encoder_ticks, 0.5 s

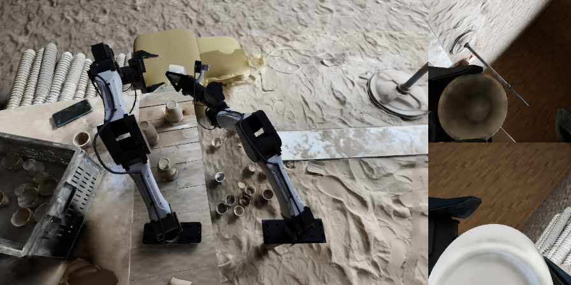R joints 32 146 103 63 -26 60, 530 209 216, 48 82 30, 66 -12 -74, 69. L joints 22 129 127 -57 64 -75, 529 258 241, 54 -75 -39, 71 15 69, 93. Camera -115 50 892, 47 1 -88, -1 -100 -2
2410,3712,3223,2760,1749,2731,69,2295,3517,3488,1399,2771,1197,93

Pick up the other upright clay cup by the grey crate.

2402,3670,3266,2616,1760,2662,67,2332,3521,3451,1388,2616,1303,94
